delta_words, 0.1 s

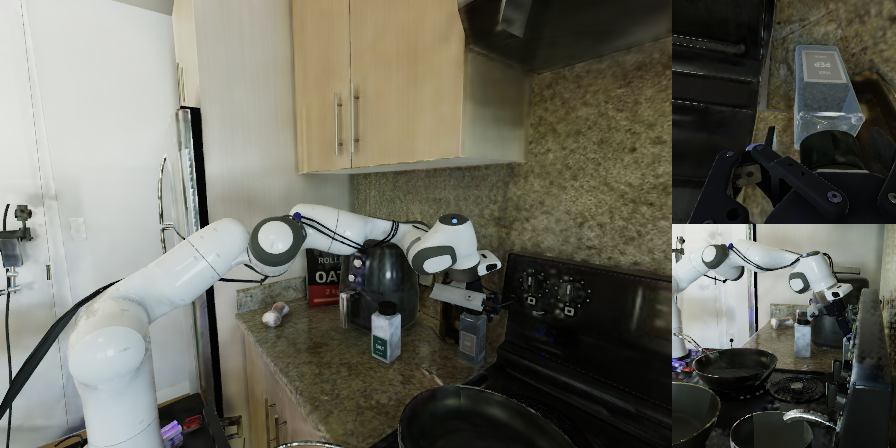R 407 397 804, 34 89 30, -67 1 74, 88. Camera 530, 0 14 99, 100 2 0

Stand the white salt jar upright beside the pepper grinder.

R left 41 up 22 near 27 ccw 1 tipleft 1 open 1
